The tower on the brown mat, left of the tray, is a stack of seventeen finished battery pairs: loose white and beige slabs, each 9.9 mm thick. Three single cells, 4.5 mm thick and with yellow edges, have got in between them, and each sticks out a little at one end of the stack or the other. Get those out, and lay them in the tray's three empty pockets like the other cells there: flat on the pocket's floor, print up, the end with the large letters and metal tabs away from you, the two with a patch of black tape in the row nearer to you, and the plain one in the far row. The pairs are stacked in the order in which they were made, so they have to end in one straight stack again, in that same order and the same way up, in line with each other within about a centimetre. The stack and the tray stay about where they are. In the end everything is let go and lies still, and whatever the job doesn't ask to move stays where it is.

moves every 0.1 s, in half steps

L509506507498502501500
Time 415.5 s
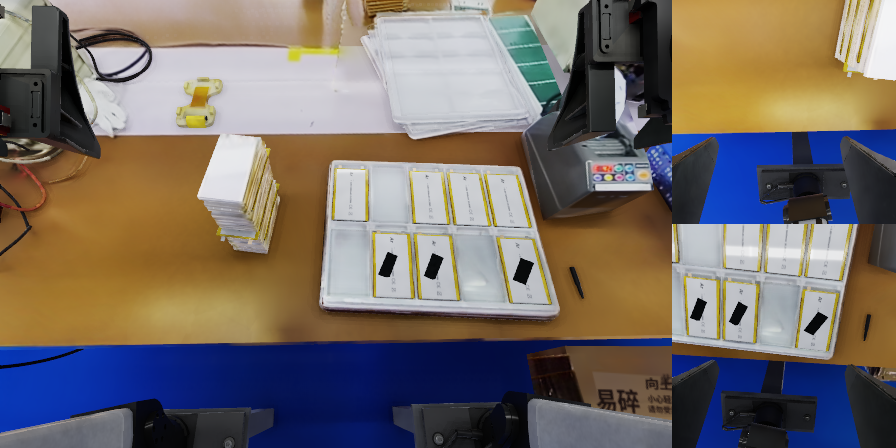C563 R566564306496589546600503504087 L431565302503589545600498498087

L520510513
L543526532491504499500
L561536549489504500500
L581550569485504500500
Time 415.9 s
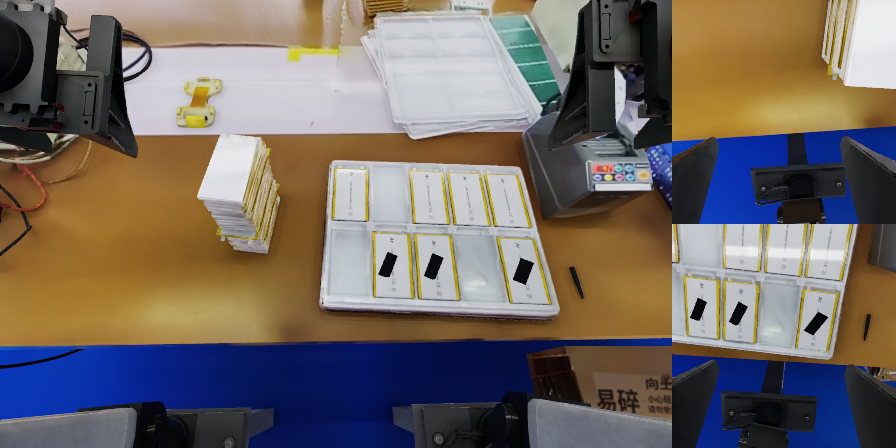C563 R566564306496589546600503504087 L439570307506592539600497492087

L594556579486504501500
L601556585486502501500
L600550589488502503500
L589538583492500501500
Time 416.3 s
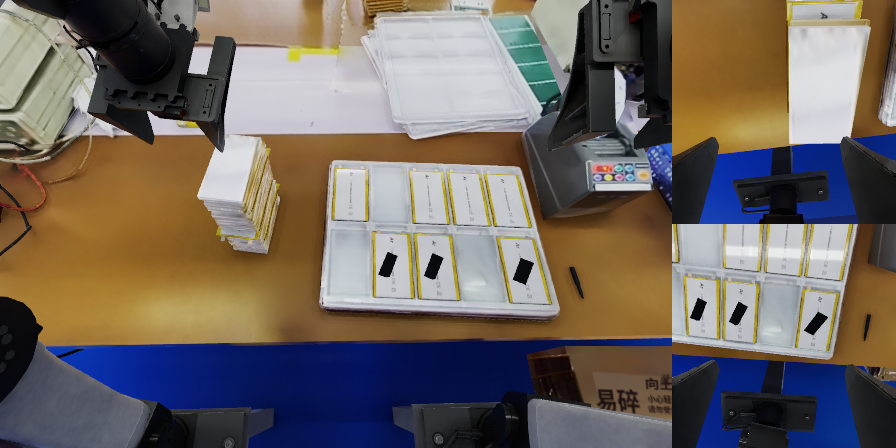C563 R566564306496589545600503504087 L456582320507596526599497486087

L580534571494500500500
L557518551496498501500
L540506536
L520494522
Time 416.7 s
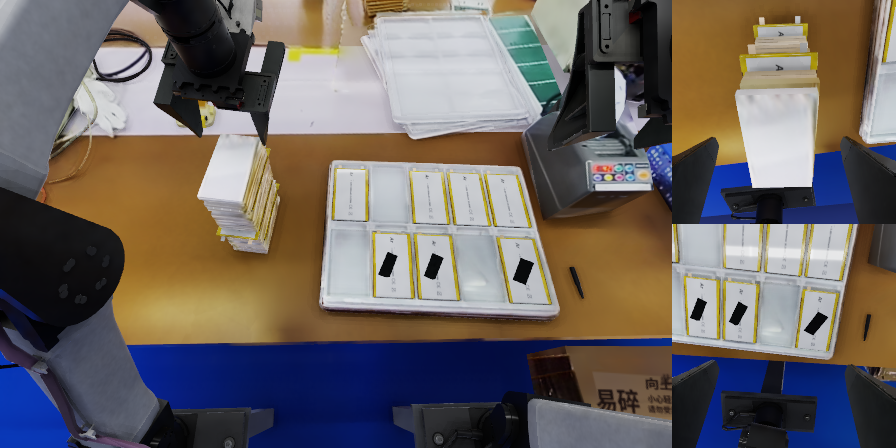C563 R566564306496589545600503504087 L466587327506598520599497485087

L510488513506496500500
L504488509
L503490507
L503492507
